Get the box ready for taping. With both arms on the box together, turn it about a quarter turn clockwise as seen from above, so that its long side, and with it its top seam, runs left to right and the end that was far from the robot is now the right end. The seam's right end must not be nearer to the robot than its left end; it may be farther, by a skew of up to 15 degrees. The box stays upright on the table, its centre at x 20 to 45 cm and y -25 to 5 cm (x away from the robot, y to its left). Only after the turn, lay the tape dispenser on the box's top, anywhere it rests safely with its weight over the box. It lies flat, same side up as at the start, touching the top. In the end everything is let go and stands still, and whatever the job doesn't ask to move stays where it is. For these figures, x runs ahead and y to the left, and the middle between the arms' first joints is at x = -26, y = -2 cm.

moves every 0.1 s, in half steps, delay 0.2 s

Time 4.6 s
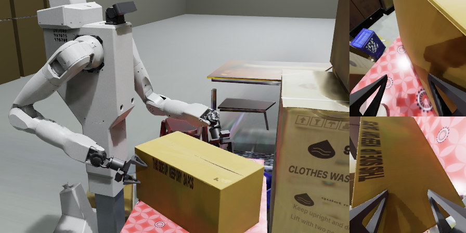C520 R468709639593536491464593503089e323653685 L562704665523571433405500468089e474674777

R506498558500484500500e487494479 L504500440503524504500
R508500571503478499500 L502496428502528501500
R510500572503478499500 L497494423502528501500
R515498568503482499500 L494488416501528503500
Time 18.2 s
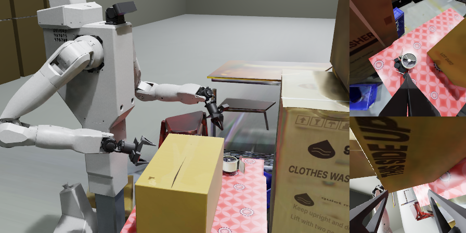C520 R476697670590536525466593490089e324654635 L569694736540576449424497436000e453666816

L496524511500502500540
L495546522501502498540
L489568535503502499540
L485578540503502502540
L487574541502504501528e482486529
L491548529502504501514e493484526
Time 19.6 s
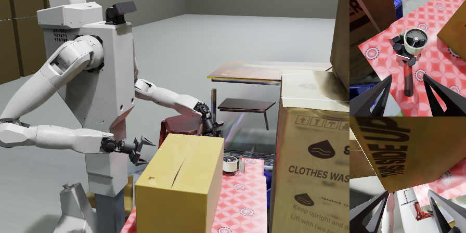C520 R476697670590536525466593490089e324654635 L565724749538576448420499440070e446664822

L518564480
L520556481
L520546481
L514534487
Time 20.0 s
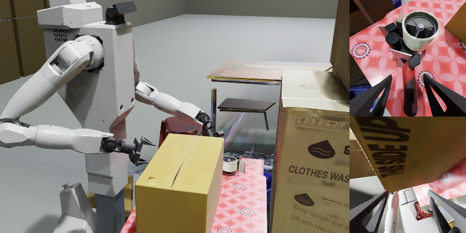C520 R476697670590536525466593490089e324654635 L567738747538577448420499441070e449667816

L512524491
L507512495500500500460
L506502497498500499460
L503498499499500497460
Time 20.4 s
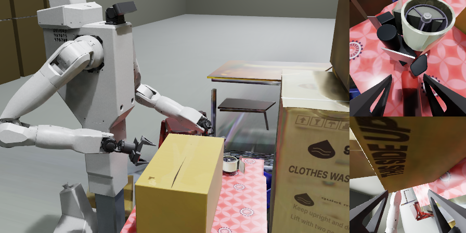C520 R476697670590536525466593490089e324654635 L568745745538577448420499440063e451669811

L503500502501498498464
L503500502501498498465
L506498501501498498465
L504492500
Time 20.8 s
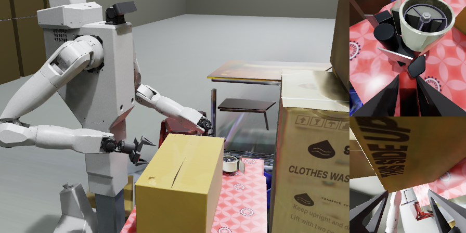C520 R476697670590536525466593490089e324654635 L568745744537577447419498441036e452670811

L503486502
L505466503
L505444503
L507452499
L515464494497502494490
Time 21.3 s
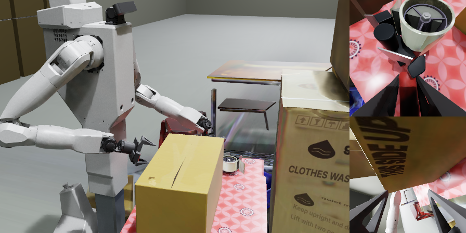C520 R476697670590536525466593490089e324654635 L567744745537578450420498439036e451670811

L512476491496502495490
L509478489496502495490
L510478490496502495490
L512478491494502494490
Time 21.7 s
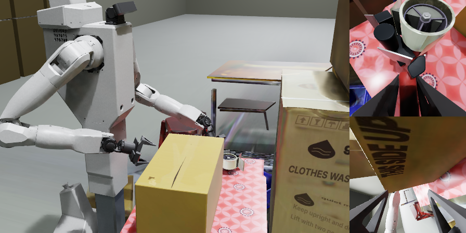C520 R476697670590536525466593490089e324654635 L567741746537579451420499439036e450669813

L510482494496502495490
L507488499
L504494497
L502496497
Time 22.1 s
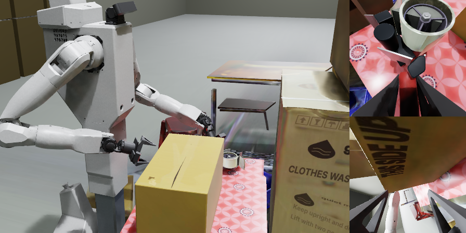C520 R476697670590536525466593490089e324654635 L568739745538577449420500440036e450669813

L502496497
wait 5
L500474500
L500450500
L500412500
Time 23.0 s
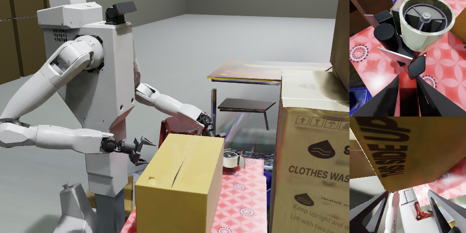C520 R476697670590536525466593490089e324654635 L568738745538577449420500440036e451668814

L501394507
L498386508
L497388505
L494392503
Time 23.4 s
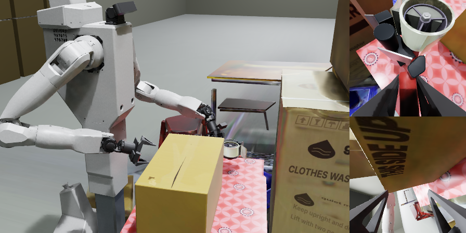C520 R476697670590536525466593490089e324654635 L569720744539576448420500440036e451665818

L494392503
L495392504
L497390505
L495388497e532462534
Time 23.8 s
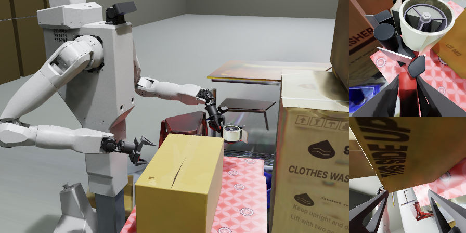C520 R476697670590536525466593490089e324654635 L569697744538576448420499440036e453661824

L492386489e553418569
L479402463503508499490
L464416446505512498490e581372584
L453442432506512501490e573394559
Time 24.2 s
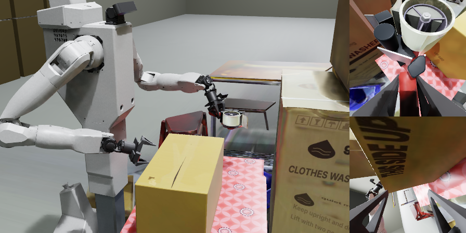C520 R476697670590536525466593490089e324654635 L567677741538575446419498441036e459652831

L449454423504514500490e563422535
L452466423504514497490e554450514
L483478461503508495490
L494492469503504495490
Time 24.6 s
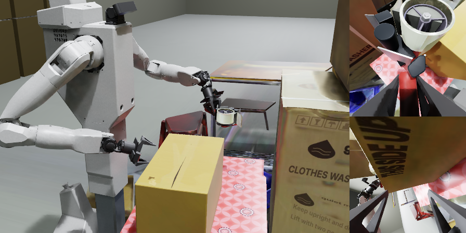C520 R476697670590536525466593490089e324654635 L558669728532577445415497447036e470638840

L486502460502504497490
L469502441501508498490e531496485
L475494454498508499490e530484496
L484486459499508497490
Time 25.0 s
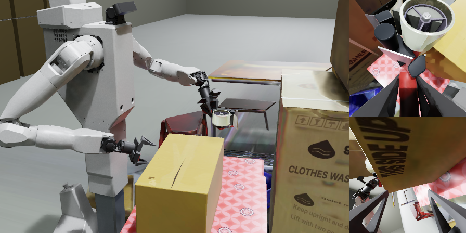C520 R476697670590536525466593490089e324654635 L553669719530578445413499451036e475637838

L493488459502506492490
L483498445503506495490
L476500452497506501490e533488486
L476492452498508499490
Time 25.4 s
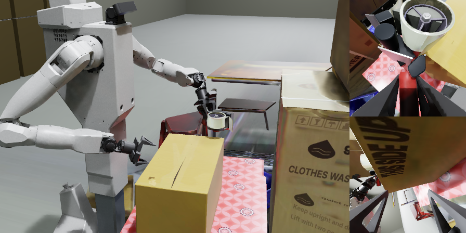C520 R476697670590536525466593490089e324654635 L548668710528577443410500456036e480636836

L490486453500506491490
L486492444502506492490
L477496451498508499490e537490479
L473494450497508501490e534492476
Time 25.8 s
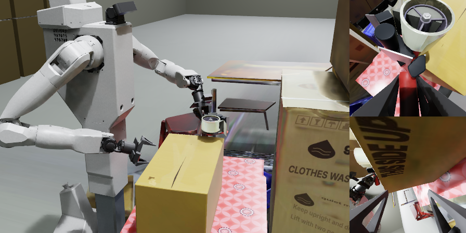C520 R476697670590536525466593490089e324654635 L542669700525577442408500461036e486636831

L488488448498506495490
L488490440500506491490
L482496451499506497490e535494469
L474496451500508500490e535492469
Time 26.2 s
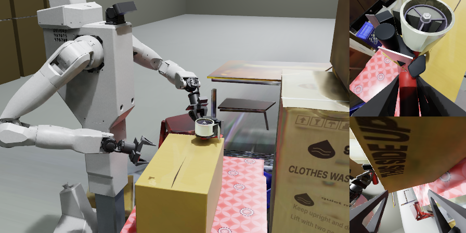C520 R476697670590536525466593490089e324654635 L536668690521577440406500466036e492636826

L484490447500508496490
L491488438499506490490
L483496449497506496490
L473508453499508502490e533492466
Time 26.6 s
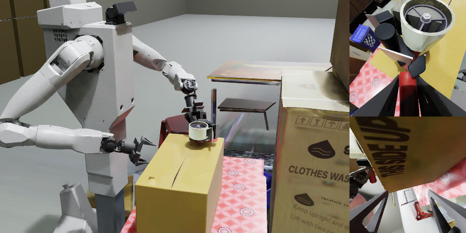C520 R476697670590536525466593490089e324654635 L530668680518577439404500472036e498637820

L481512455501506498490e536486465
L493506455500504496490
L499494453497504494490
L499506469e523486479
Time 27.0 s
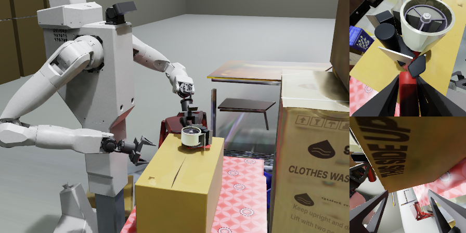C520 R476697670590536525466593490089e324654635 L522671672512578439403497477036e503637813

L501524487e524474493
L509520496
L523508499499498493490
L520510497499496493490e519476499
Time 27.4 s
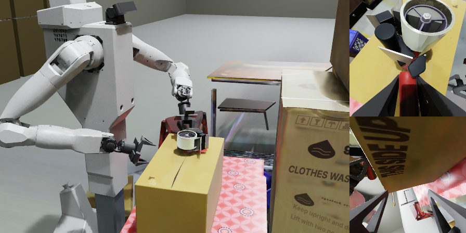C520 R476697670590536525466593490089e324654635 L519674666510577437402496480036e507635809

L510518499e522470498
L510512499
L511512497
L508512498
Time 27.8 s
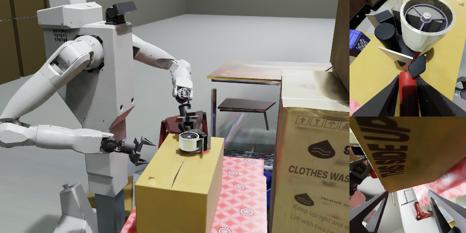C520 R476697670590536525466593490089e324654635 L521676666513577437402499478036e509631809

L507512499e508490498
L506510501e508488498
L510506503
L509510505
